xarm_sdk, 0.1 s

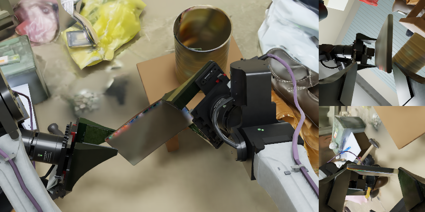R 269 -56 304, 70 36 -62, -37 -56 -74, 81. L 233 89 253, -18 -95 -27, 84 -1 -55, 61. Camera -92 26 996, 47 -5 -88, -10 -99 0
right.set_servo_cartesian([268.6, -55.9, 303.9, -129.9, -14.8, -50.7])
right.set_gripper_position(796)
left.set_servo_cartesian([233.1, 89.4, 252.7, -116.2, 52.5, 147.6])
left.set_gripper_position(595)

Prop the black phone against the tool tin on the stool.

right.set_servo_cartesian([264.0, -52.7, 305.6, -129.7, -13.1, -47.8])
right.set_gripper_position(393)
left.set_servo_cartesian([233.4, 81.1, 249.7, -121.0, 54.9, 144.6])
left.set_gripper_position(582)
